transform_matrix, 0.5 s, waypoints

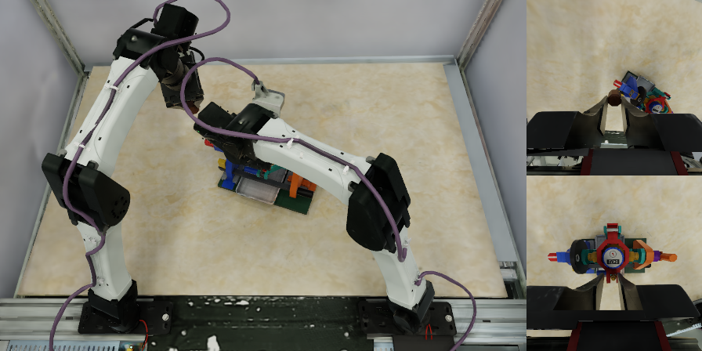R 326 4 162, 61 -22 -76, -34 -94 0, 27. L 419 158 239, 49 1 -87, 19 -98 9, 26. Camera -167 -35 953, 49 4 -87, 1 -100 -4
right matrix: 0.713 -0.341 0.613 0.326 -0.260 -0.940 -0.220 0.004 0.651 -0.002 -0.759 0.162; gripper: 0.027
left matrix: 0.853 0.187 0.488 0.419 0.210 -0.978 0.009 0.158 0.478 0.095 -0.873 0.239; gripper: 0.026

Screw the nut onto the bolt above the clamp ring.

right matrix: 0.733 -0.354 0.581 0.302 -0.262 -0.935 -0.239 0.001 0.628 0.023 -0.778 0.189
left matrix: 0.852 0.186 0.488 0.419 0.209 -0.978 0.008 0.158 0.479 0.096 -0.873 0.239; gripper: 0.000
